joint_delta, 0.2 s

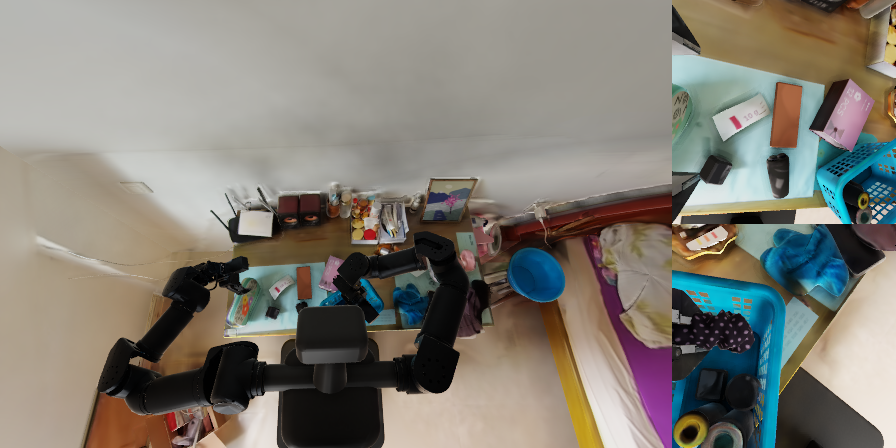R joints -84 -30 118 -116 24 -36 80, 241 -120 187, -3 -30 -95, -62 75 -21, 15. L joints 28 70 12 -126 13 32 -65, 324 312 240, 8 -49 -87, -99 -17 0, 90. Camera 56 -3 1396, 39 -2 -92, -3 -100 1

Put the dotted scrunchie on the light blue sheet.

R505534471530464519487494 L500500500500500500500499
